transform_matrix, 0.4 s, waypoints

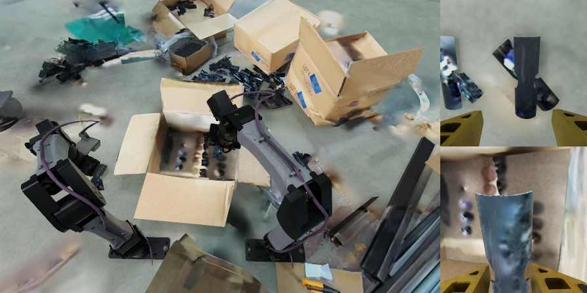R 318 -35 203, 31 19 -93, -4 -98 -21, 31. L 257 456 101, 13 12 -98, -25 -96 -15, 55. Camera -90 -34 869, 51 0 -86, 2 -100 1
right matrix: 0.950 -0.039 0.310 0.318 -0.102 -0.976 0.191 -0.035 0.296 -0.213 -0.931 0.203; gripper: 0.031
left matrix: 0.960 -0.246 0.131 0.257 -0.262 -0.957 0.125 0.456 0.095 -0.154 -0.983 0.101; gripper: 0.055

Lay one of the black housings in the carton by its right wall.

right matrix: 0.990 -0.113 0.086 0.314 -0.092 -0.972 -0.218 -0.054 0.108 0.208 -0.972 0.128; gripper: 0.020
left matrix: 0.966 -0.256 0.013 0.255 -0.257 -0.966 0.025 0.458 0.006 -0.028 -1.000 0.042; gripper: 0.054
